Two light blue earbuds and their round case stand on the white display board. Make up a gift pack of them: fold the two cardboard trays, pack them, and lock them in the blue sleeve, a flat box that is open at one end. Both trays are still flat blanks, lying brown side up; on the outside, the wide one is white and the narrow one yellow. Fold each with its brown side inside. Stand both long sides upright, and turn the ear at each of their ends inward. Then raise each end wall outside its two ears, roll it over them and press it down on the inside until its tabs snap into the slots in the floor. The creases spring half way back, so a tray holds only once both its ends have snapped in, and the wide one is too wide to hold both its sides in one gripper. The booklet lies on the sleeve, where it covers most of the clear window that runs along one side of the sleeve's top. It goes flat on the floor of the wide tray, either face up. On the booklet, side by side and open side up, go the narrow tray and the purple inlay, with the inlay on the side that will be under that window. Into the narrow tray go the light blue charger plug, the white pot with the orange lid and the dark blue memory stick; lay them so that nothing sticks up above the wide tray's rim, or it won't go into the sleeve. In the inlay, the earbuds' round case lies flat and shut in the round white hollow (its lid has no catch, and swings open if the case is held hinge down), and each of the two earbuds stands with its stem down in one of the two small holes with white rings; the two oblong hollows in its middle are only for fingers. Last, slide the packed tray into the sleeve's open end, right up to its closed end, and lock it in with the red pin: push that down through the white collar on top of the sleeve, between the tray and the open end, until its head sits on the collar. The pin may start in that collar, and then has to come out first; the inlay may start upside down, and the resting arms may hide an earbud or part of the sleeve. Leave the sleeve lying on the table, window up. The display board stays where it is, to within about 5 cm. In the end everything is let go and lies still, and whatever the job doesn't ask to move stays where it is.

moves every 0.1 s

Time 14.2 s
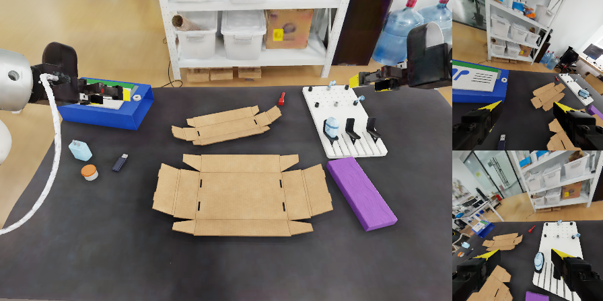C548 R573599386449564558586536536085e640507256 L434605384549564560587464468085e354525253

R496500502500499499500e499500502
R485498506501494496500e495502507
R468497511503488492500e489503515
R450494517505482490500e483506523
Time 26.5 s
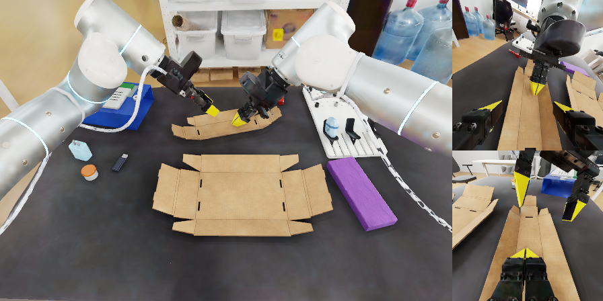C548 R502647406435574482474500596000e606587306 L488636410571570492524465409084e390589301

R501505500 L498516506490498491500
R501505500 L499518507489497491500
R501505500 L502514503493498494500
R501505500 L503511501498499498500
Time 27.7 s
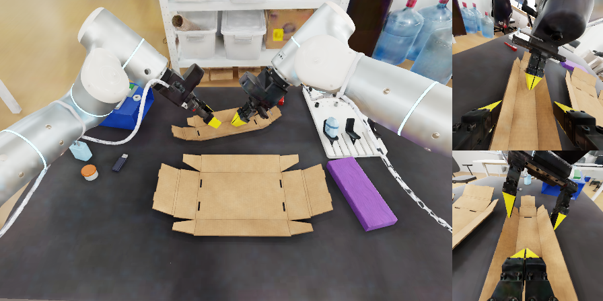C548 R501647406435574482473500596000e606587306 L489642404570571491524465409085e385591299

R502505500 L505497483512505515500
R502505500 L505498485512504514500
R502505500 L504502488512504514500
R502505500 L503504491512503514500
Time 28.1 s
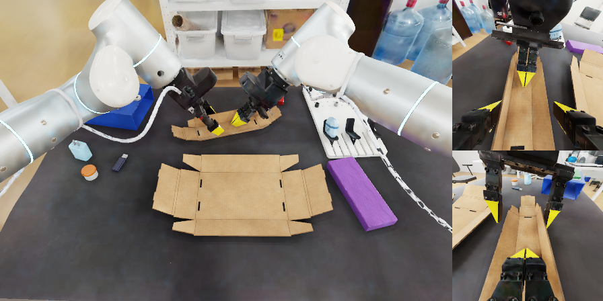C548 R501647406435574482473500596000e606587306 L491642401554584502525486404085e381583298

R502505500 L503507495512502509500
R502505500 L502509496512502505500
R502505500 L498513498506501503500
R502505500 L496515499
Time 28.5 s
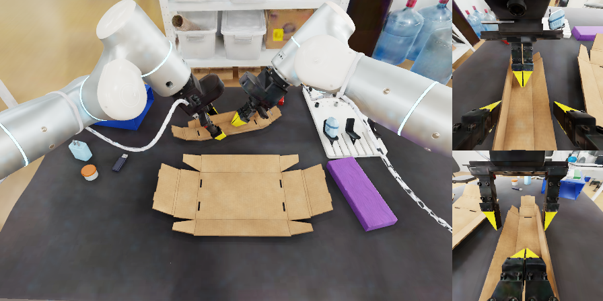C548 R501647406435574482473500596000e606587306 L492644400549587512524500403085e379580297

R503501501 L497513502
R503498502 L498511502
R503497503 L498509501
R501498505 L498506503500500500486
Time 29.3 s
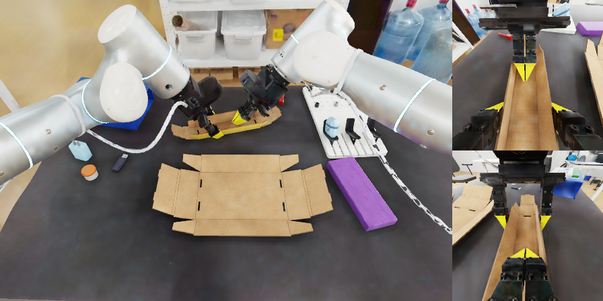C548 R502647407436575482474500596000e603587306 L490647403549587512524500403063e381582297

L498502505500500500491
L499503502499500500480
L499503501499500500481
L500502501500500500488
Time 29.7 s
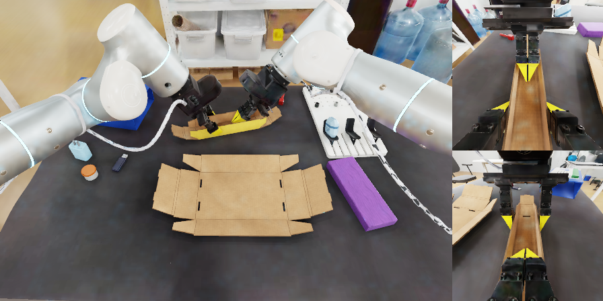C548 R502647407436575482474500596000e603587306 L490647404549586512524500403053e381583298

L500502500500500501488
L500502500500500501488
L500502500
L499503500
L499502500
L499502499
L499502499
L499502499
L499502500
L499502500
L499502499
L499502499
R516483503500502498500 L499502499
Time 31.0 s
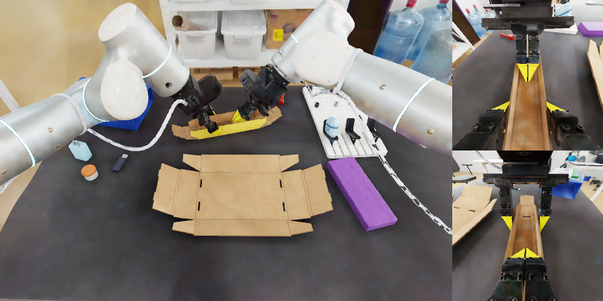C548 R502647408436575482474500596000e603587306 L490647404549587512524500403052e382582298

R531466507501504497500 L499502499
R531469509502503496516 L499502499
R524484508502501496516 L499502499
R513497502501500496529 L499502499
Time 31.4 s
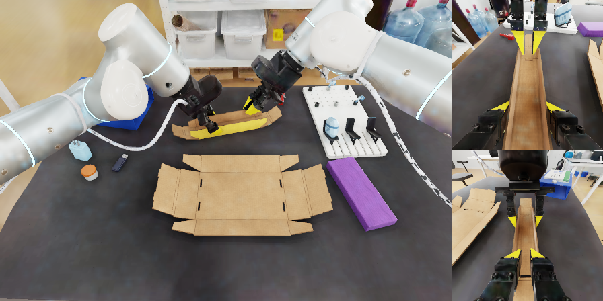C548 R511638410438577485477500597014e609581306 L490647404549587512524500403052e382582298

R511498502501500495518 L499502499
R512497503501500495526 L499502499
R512496504501500496518 L499502499
R513497504501500496527 L499502499
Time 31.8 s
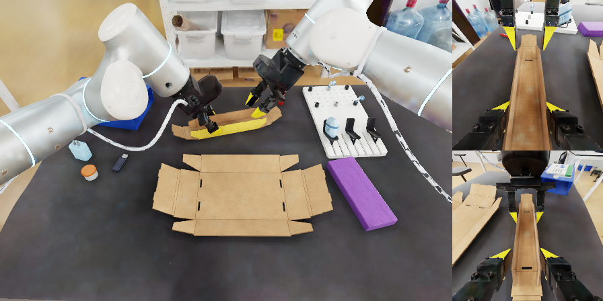C548 R514638410443581485476501597051e609579306 L490647404549587512524500403052e382582298

R514497504502501496518 L499502499
R518502505502501493519 L499502499
R522508505502500491510 L499502499
R516518504501500494506 L499502499
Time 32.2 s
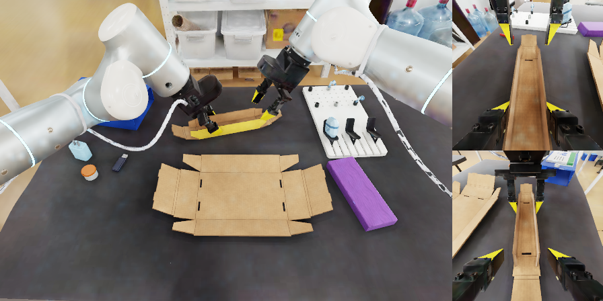C548 R519639411450585487476500597073e609578305 L490647404548587512524500403052e382582298

R508522502 L499502499
R504518501 L499502499
R502512499500500499460 L499502499
R501503500500500499460 L499502499
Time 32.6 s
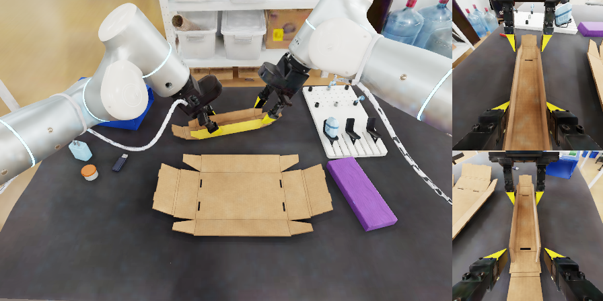C548 R521644412451586488476500597062e609580306 L490647404548587512524500403052e382582298

R502501499500500499460 L499502499
R502501500500500500479
R501500499500500500490 L499502499500500500490
R500500500 L500502499500500500491
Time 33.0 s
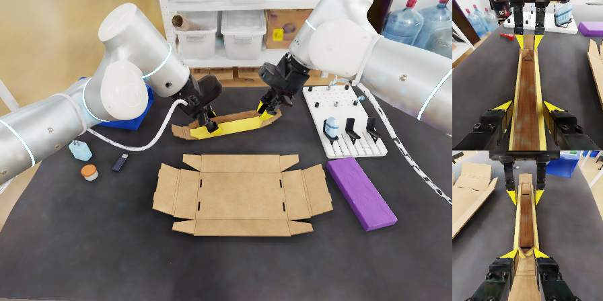C548 R522645412451587488476500597024e610580305 L490647404548587512524500403050e382582298

L500502499500500500491
L500502499
L500502499
L500502499
L500502499
L500502499
R507492501498506500489 L500502499
R515484503496511499489 L500502499
R518481505496514499481 L500502499
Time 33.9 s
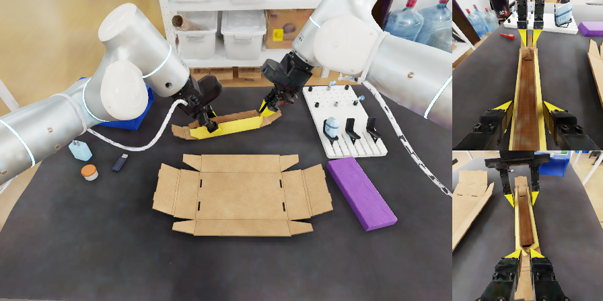C548 R524641412451586489487505599008e612578305 L490647404548587512524500403050e382582298

R518483506495517499487 L500502499
R512492502497510499500 L500502499
R507499500 L500502499
R503501500 L500502499
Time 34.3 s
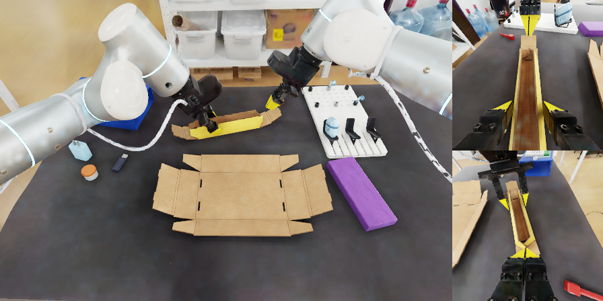C548 R527638413450586492499508600000e616576304 L490647404548587512524500403050e382582298

R502501501 L500502499
R503500501 L500502499
R503501501 L500502499
R502500501 L500502499
L500502499
L500502499
L500502499
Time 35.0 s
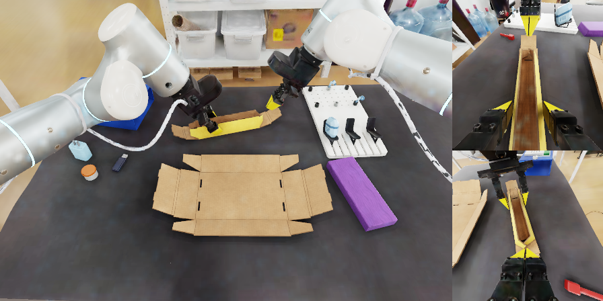C548 R527638413450587492499508600000e617576304 L490647404548587512524500403050e382582298

R513498503499506500500 L500502499500500500514
R524496506498513501500 L500502499500500500506
R534495508497515501500
R536496506497514500500
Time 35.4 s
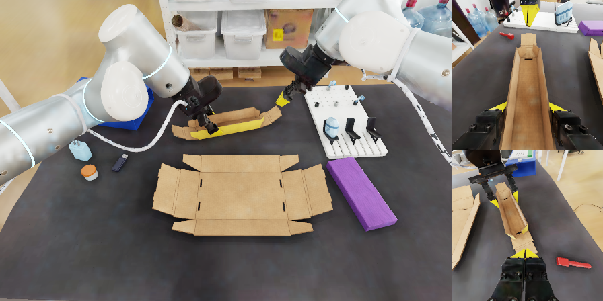C548 R536637416449586498516512598000e623575302 L490648404548587512524500403057e382583298

R527504505495514500500 L500500499500500500487
R521513503493513500500 L500499500500500500487
R510520500493511500500 L500499500500500500492
R503521500494510500500 L500499501500500500492
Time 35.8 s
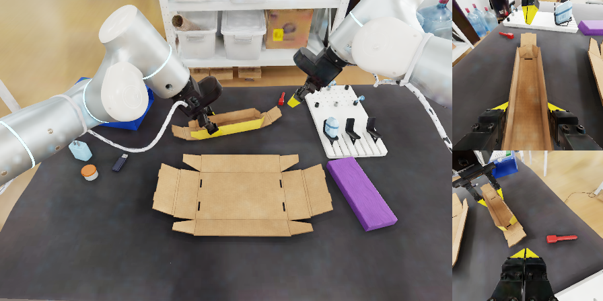C548 R543639418449586500532519593000e627575301 L490648404548587512524500403053e381583298

R497521497494508500500 L500499501500500500492
R494522496494508500500
R485514495492511501500
R477508492489514502500
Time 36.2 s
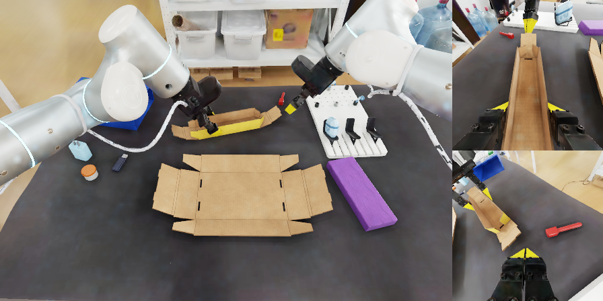C548 R541646417448585500549530582000e626578301 L490648404548587512524500403053e382583298

R472502491488514502500
R472500492489514502500
R477499494488513501500
R481500494486512500500
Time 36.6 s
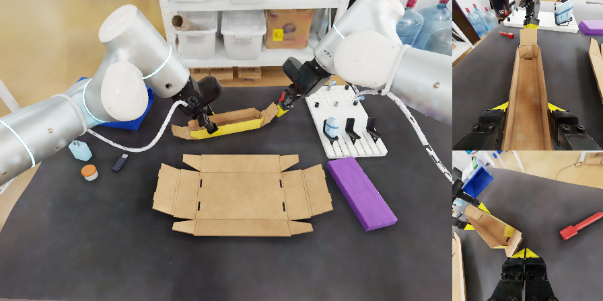C548 R533646414446584496564544563000e622577302 L490648404548587512524500403053e382583298

R483499497486513499500
R484497499487514499500
R484497498487513499500
R485497497486513499500
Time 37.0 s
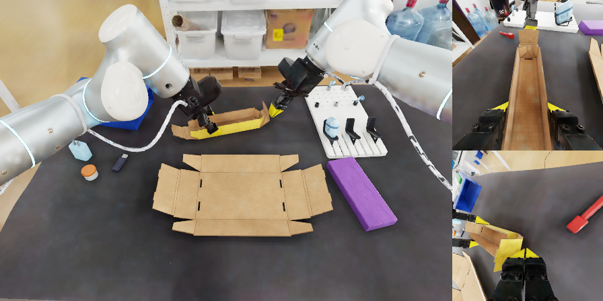C548 R528645413446583490575554538000e615576304 L490648404548587512524500403053e382583298

R481496497486513500500
R478494497487513500500
R483493497493508500514
R487492496498501500512
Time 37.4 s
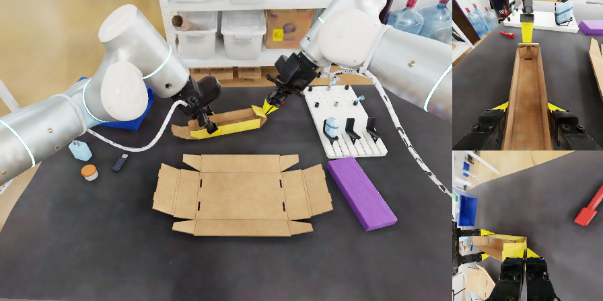C548 R523642413444582487580557519007e609575305 L490648404548587512524500403053e382583298

R489496494499499500521
R490498496500499501513
R487501496501499497510
R485502495501499493500
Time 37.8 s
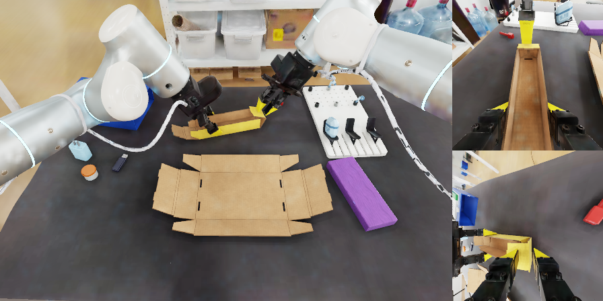C548 R521641412446584488582555518025e608574306 L490648404548587512524500403053e382583298

R487501495501499494500
R490504495502498490500
R496509497503499485500
R494506496503499490500
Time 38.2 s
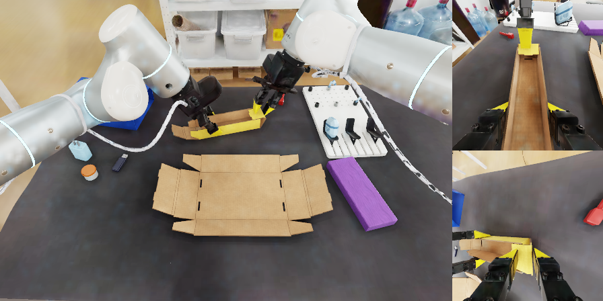C548 R519642412459591491588542520026e603570306 L490648404548587512524500403053e382583298

R493506495503498489500
R499508497503499485500
R497504498502499489500
R495506497502498489495
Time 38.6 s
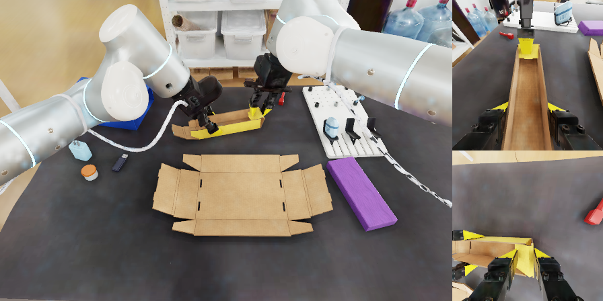C548 R518643412473596494594527522026e598567306 L490648404548587512524500403053e382583298

R499508498503499485495
R499508498504499481474
R500509498505499480476
R499508499503499488488
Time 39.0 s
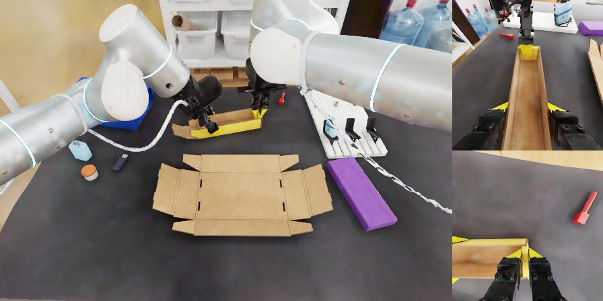C548 R519644412495600500597505523009e590564306 L490648404548587512524500403053e382583298

R498507498501499495492
R499506497499500499492
R499506497499500499492
R499506497
R498506497
R498506497
R499506497
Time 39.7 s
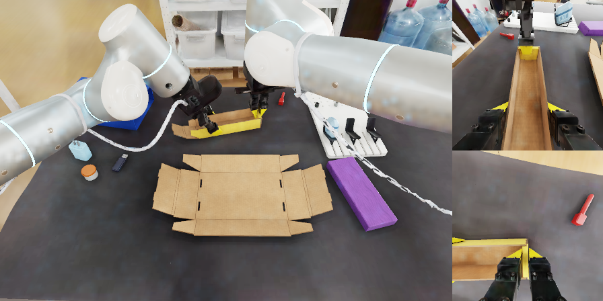C548 R519644412498600500597502523009e588564306 L490648404548587512524500403053e382583298

R499506497
R498506497
R498506497
R499506497
R499506497 L500500499500500500516
R498506497 L500500499500500500516
R498506497 L499500500500500500511
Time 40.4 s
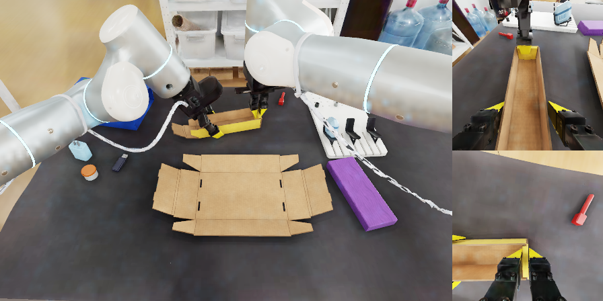C548 R519644412498600500597502523008e588564306 L490648403548587512524500403067e382583298

R499506497 L499499501
R499506497 L499499502
R498506497 L499499502
R498506497
R499506497 L486494497
R499506497 L472490494
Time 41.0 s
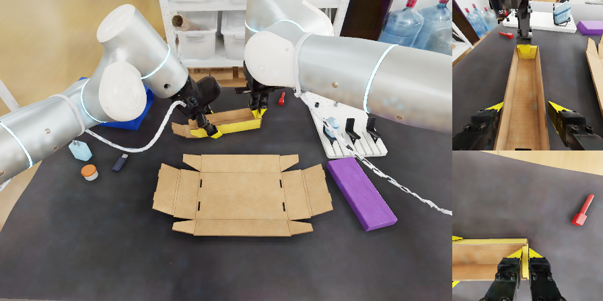C548 R519644412498600500597502523008e588564306 L488647403548587512524500403067e379582297

R498506497 L468490494
R498506497 L465493494
R499506497 L468496492
R499506497 L470497492
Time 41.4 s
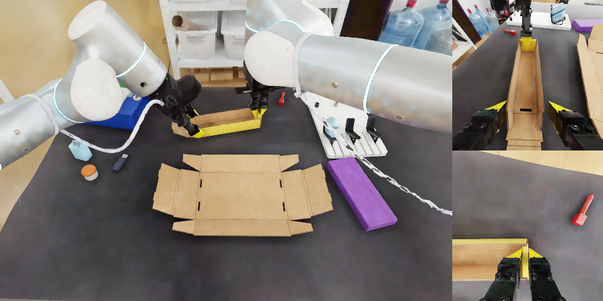C548 R519644412498600500597502523008e588564306 L476645401548587512524500403067e371579292

R498506497 L479498495
R498506497 L491499497500501500460
R499506497 L499500498500501500460
R499506496 L502499499500500500468
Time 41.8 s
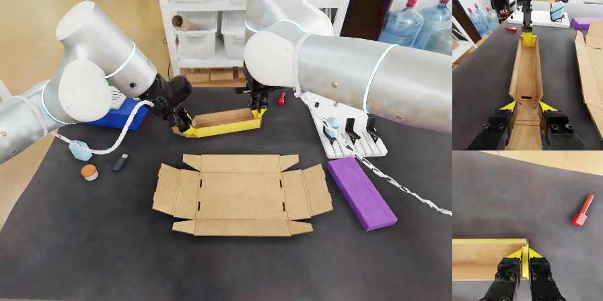C548 R519644412498600500597502523008e588564306 L472644400548587512524500403031e368579290

R499506496 L502499499500500500487
R499506496
R499506496
R498506496
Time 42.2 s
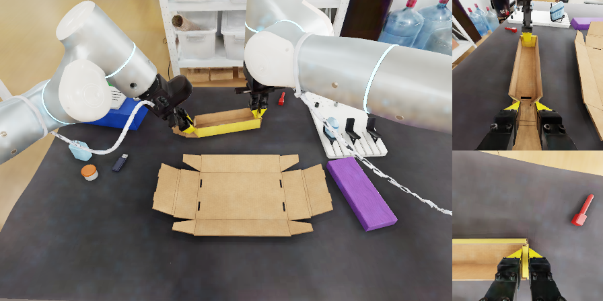C548 R519644412498600500597502523008e588564306 L472644400548587512524500403023e368578290

R499506497
R499506497
R499506496
R498506496
R498506497
R499506497 L494493499498497499493
R499506496 L488487497496494499493
R498506496 L485486498495491499489
R498506496 L486490499494489499492
